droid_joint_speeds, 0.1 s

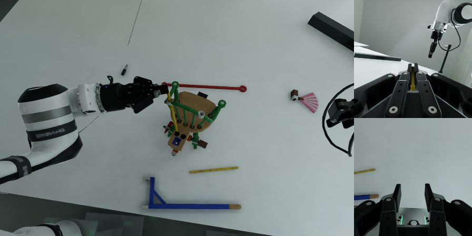R joints 9 -29 -6 -130 -4 103 3, 409 -383 311, 0 0 -100, 5 -100 0, 38. L joints -10 -17 -7 -152 -116 103 124, 435 82 326, 25 -96 12, -94 -21 27, 7. Camera 140 8 756, 45 5 -89, 14 -99 1

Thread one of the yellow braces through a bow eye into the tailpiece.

[0.00, 0.00, 0.00, 0.00, 0.00, 0.00, 0.00, 0.56, 0.00, 0.03, 0.00, 0.00, -0.01, -0.01, 0.03, 1.00]
